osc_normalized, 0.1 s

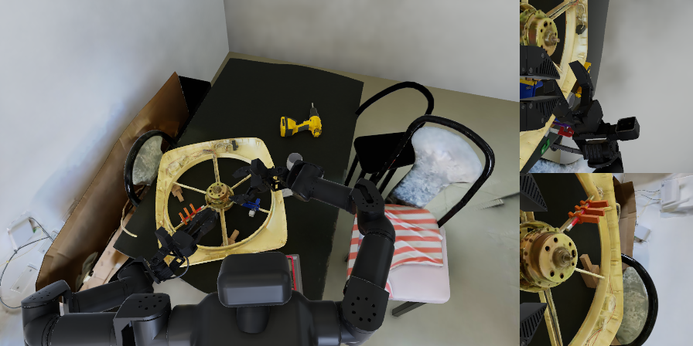R 549 94 144, 11 87 -49, 99 -12 2, 103. L 404 151 205, 80 -60 -8, -57 -79 21, 22. Camera -105 -22 1185, 57 -1 -82, -4 -100 -2

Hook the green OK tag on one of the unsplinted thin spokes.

[0.000, 0.000, 0.000, 0.000, 0.000, 0.000, -0.91, -0.051, -0.089, 0.004, -0.067, -0.008, 0.046, 0.62]
